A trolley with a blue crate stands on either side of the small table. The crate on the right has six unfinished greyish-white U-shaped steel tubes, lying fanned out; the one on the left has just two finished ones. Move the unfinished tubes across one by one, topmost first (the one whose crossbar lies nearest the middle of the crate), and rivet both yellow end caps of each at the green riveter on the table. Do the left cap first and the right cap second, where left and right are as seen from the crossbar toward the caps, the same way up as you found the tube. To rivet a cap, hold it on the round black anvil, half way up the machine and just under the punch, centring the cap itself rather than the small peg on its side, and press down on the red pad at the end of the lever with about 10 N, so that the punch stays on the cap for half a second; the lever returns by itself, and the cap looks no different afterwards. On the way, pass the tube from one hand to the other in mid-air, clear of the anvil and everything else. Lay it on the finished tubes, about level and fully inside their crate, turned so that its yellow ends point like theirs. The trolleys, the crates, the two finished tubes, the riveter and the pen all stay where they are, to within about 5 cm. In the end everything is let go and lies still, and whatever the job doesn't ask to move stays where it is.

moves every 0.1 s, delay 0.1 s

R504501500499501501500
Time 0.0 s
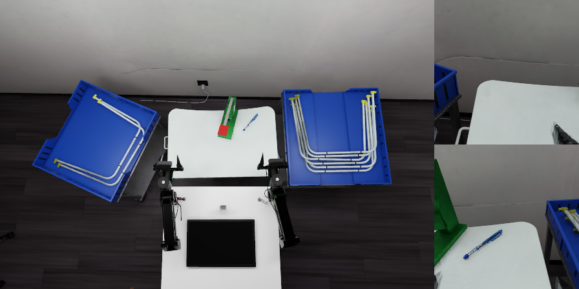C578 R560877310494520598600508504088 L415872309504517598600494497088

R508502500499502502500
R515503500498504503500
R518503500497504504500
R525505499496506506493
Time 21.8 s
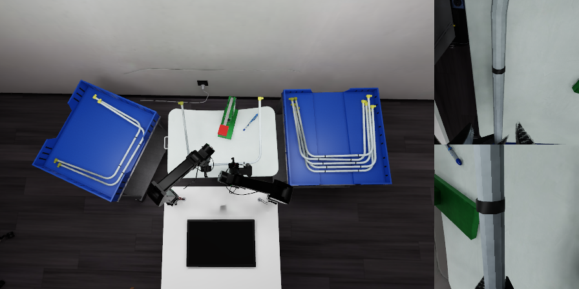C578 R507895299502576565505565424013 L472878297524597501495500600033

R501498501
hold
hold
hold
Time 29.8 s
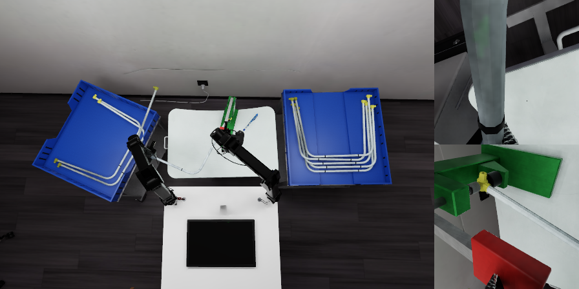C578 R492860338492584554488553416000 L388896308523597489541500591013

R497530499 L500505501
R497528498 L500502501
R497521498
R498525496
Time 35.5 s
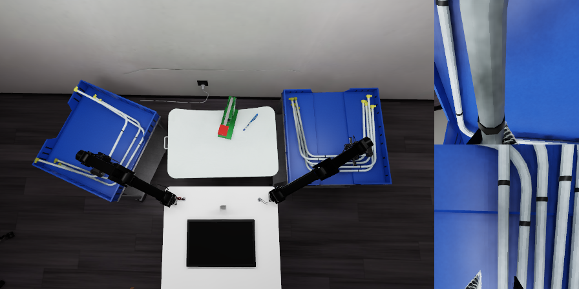C578 R692914314529596501504500400025 L315902310510596525408499540013

R507515500
R506505501
R504499501
R503498500
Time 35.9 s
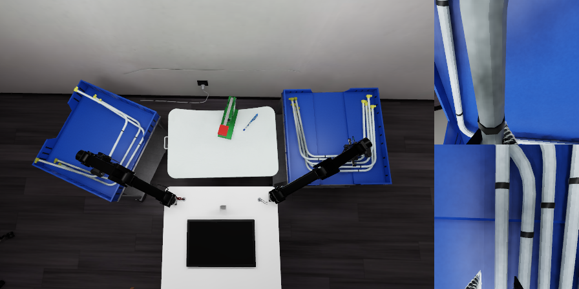C578 R694920314528596500504499400025 L315902310510596525408499540013

R503498500
R502498500
R502498500
R502498499
R501498499
hold
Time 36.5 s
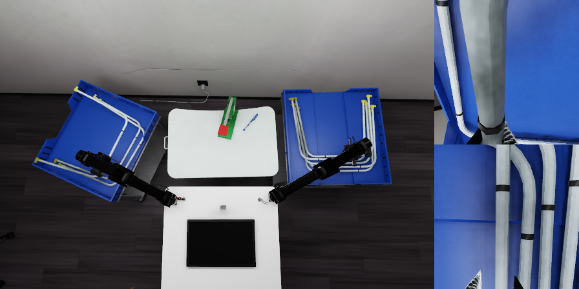C578 R694920314528596500504499400025 L315902310510596525409499540013

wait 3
L500508500
L500516500
R502502501 L499532500501500500490
R503506501 L498544500502500499490
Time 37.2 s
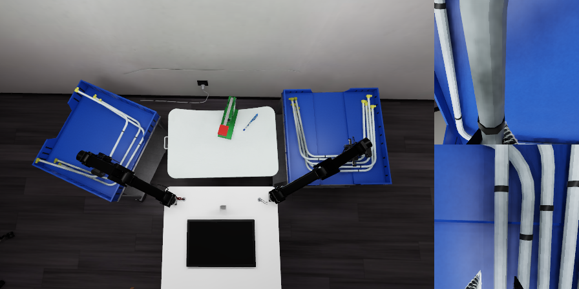C578 R694920314529596500504499400025 L315906309510596525409499540013

R505515501500501500500 L497551502
R505524500 L497550503503501500490
R505527499 L498541504503501501490
R506525499 L499534505503501500490
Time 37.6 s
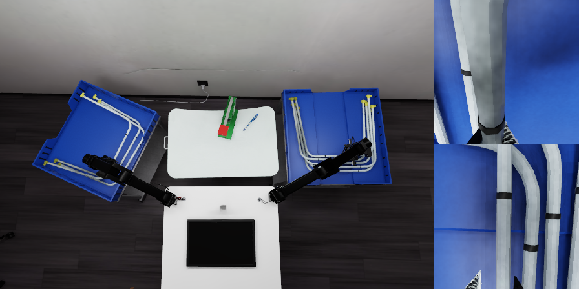C578 R696924315529596500504499400025 L315925308511596525409500540013

R507522499500501501500 L500523505503501500490
R505520499 L501517504
R501516498 L501508504502500500514
R499513498 L501503504502500500513
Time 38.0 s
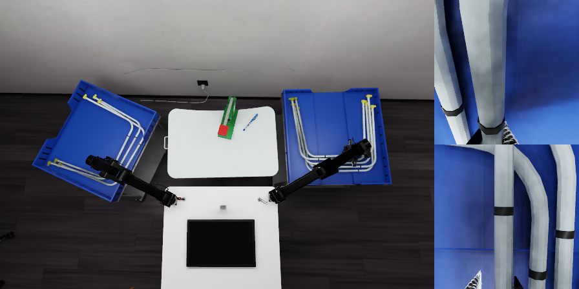C578 R699930315529596500503499400025 L314933309511596527409499541014

R499509499500501501494 L503495502501500500511
R499507499500500501494 L504489498
R499506499500500501477 L504474497
R498506500500500501480 L504464497498500498500
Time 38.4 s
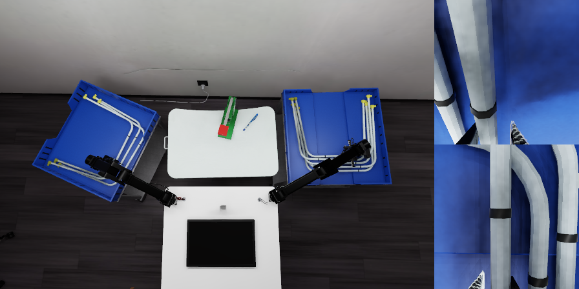C578 R699932314529596499503499400016 L314930310510595530409497541025

R497506502501500501488 L508451496498499498500
R497506502501500501488 L513445495497499498500
R497498501501500502488 L522448494497499498500
R498491500 L529456494497499498500
